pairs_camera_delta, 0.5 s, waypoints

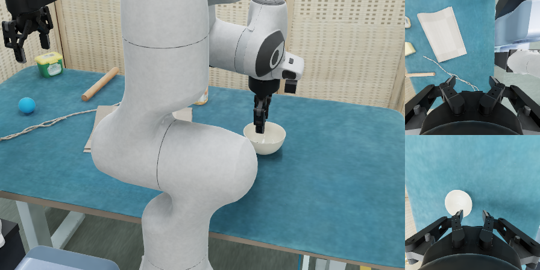R 152 -37 1154, 5 74 67, -26 66 -71, 50. L -410 -199 1097, -1 84 55, -34 51 -79, 85. Camera 739, 0 -84 -54

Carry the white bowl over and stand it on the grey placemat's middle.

R: position x=+4 y=+15 z=+19 rotation rx=-0.1 ry=-0.5 rz=-0.1 grip=+1
